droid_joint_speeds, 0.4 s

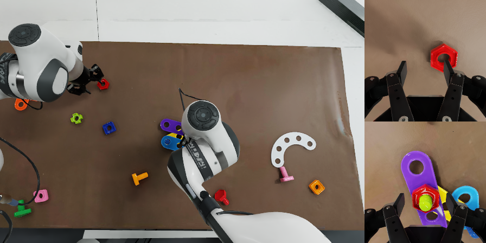R joints 46 25 -14 -103 9 128 150, 534 -37 37, 1 0 -100, -86 51 -1, 74. L joints 3 37 -13 -83 9 119 -52, 715 365 40, 0 0 -100, 68 -74 0, 59. Camera 459 14 760, 15 -2 -99, 0 -100 2

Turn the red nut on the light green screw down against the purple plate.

[-0.16, -0.01, 0.18, 0.00, -0.10, -0.01, -1.38, 0.16, 0.00, 0.00, 0.00, 0.00, 0.00, 0.00, 0.00, 0.32]
